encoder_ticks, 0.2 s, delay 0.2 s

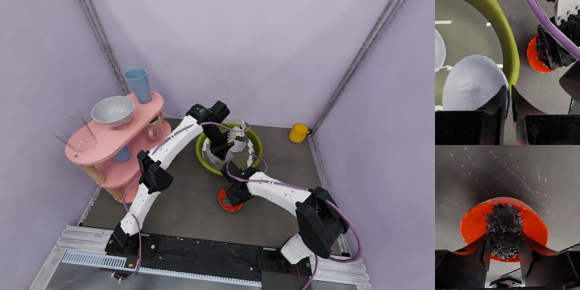R joints 45 93 59 -49 10 104, 215 -85 50, 18 -3 -98, -85 -50 -14, 36. L joints -37 135 150 -86 32 42, 346 -35 194, -11 -59 -80, -98 -6 18, 6. Camera -87 -35 827, 62 4 -79, 9 -100 2
2556,3103,2721,1486,2156,3232,36,1627,3588,3756,1064,2414,2524,6

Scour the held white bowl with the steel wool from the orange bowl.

2555,3123,2711,1506,2142,3238,0,1627,3584,3754,1066,2410,2526,0
